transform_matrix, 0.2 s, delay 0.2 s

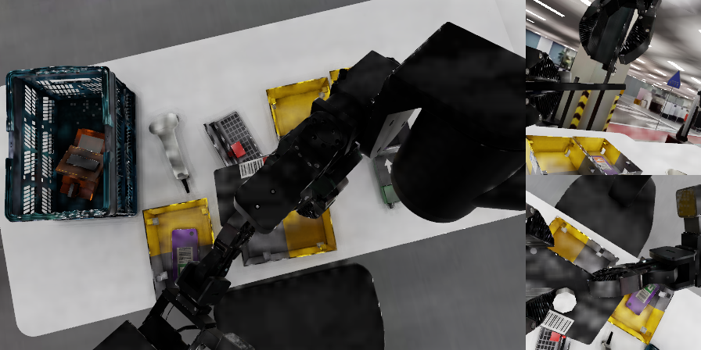R 410 -23 311, -21 23 -95, 86 51 -6, 45. L 393 50 241, 67 -74 0, -26 -23 -94, 9. Camera 384 24 853, 11 -2 -99, -25 -97 -1
right matrix: -0.472 0.856 -0.209 0.410 0.826 0.513 0.234 -0.023 0.307 -0.062 -0.950 0.311; gripper: 0.045
left matrix: -0.698 -0.258 0.669 0.393 -0.627 -0.233 -0.744 0.050 0.348 -0.938 0.001 0.241; gripper: 0.009

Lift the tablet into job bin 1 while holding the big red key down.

right matrix: -0.473 0.856 -0.209 0.410 0.826 0.513 0.233 -0.022 0.307 -0.063 -0.950 0.311; gripper: 0.046
left matrix: -0.804 -0.161 0.572 0.377 -0.567 -0.083 -0.820 0.045 0.180 -0.983 -0.025 0.237; gripper: 0.000
